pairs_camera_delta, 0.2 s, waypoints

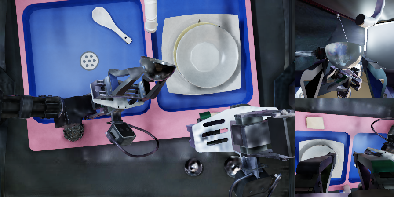R 118 45 566, -22 2 98, -96 17 -22, 28. L 10 -48 589, 72 -31 -62, -66 -5 -75, 61. Camera 859, 1 1 -100

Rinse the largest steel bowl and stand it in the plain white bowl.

R: position x=-2 y=+1 z=+4 rotation rx=+0.0 ry=+0.6 rz=-0.4 grip=-1 | L: position x=-1 y=-4 z=+5 rotation rx=+21.4 ry=-9.0 rz=-17.9 grip=-5
